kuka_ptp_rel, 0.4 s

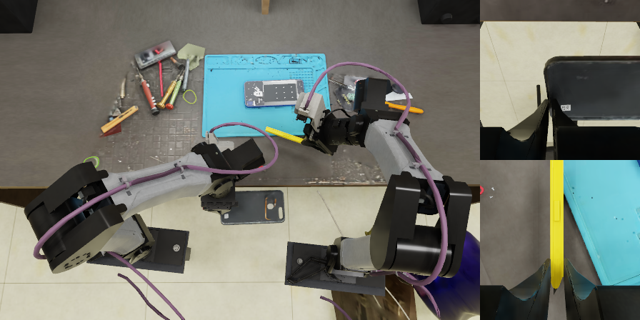R joints 0 91 48 -34 -46 -68, 283 -133 58, 17 72 -68, 96 -27 -5, 10. L joints -52 86 42 -46 0 -58, 102 52 26, 0 -1 -100, 12 -99 1, 3. Camera -14 -11 875, 27 3 -96, 10 -99 -1

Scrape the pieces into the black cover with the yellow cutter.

R: PTP_REL {A1 3.78, A2 9.95, A3 8.25, A4 -8.19, A5 -1.05, A6 -13.44}
R: GRIP(0.6)
L: PTP_REL {A1 -0.53, A2 4.04, A3 -1.95, A4 6.14, A5 -0.09, A6 -0.30}
L: GRIP(0.0)
